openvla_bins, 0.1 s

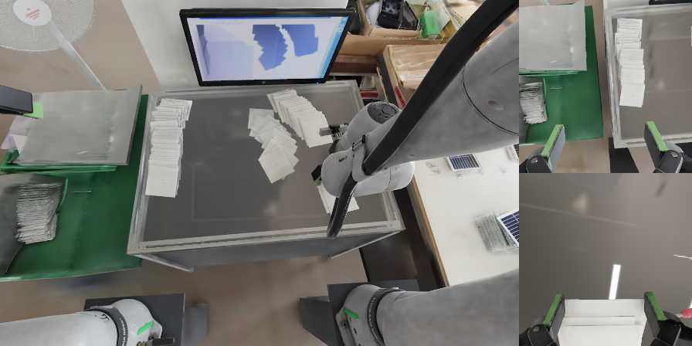R 230 17 794, -5 40 92, 97 -21 14, 89. L -389 -95 384, -5 -4 100, 100 -3 5, 91. Camera 718, 3 -43 -90

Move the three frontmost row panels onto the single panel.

128 128 127 128 128 128 255 128 128 128 128 128 128 255
